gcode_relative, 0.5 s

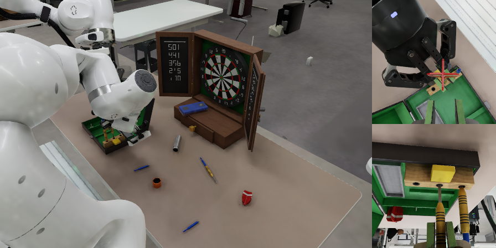R 284 126 105, -6 66 -75, -99 -12 -4, 10. L 306 164 207, -29 -44 -85, -84 55 0, 25. Camera -81 -697 720, 54 61 -58, 75 -66 0

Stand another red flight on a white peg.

T1 G91 G1 X0.4 Y0.2 Z-15.7 A0.0 B0.0 C0.0 S0.4
T2 G91 G1 X-6.8 Y-9.5 Z-25.5 A0.0 B0.0 C0.0 S24.1
